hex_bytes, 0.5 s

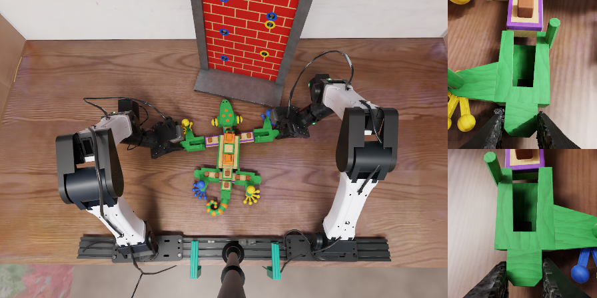R 169 842 357, -63 76 -14, -14 6 99, 22. L -151 843 319, 72 69 9, 15 -2 -99, 22. Camera 873, -1 94 34, 100 1 0

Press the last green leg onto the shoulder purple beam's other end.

8018018048027FD7E8E248038048038057FF7F3E19
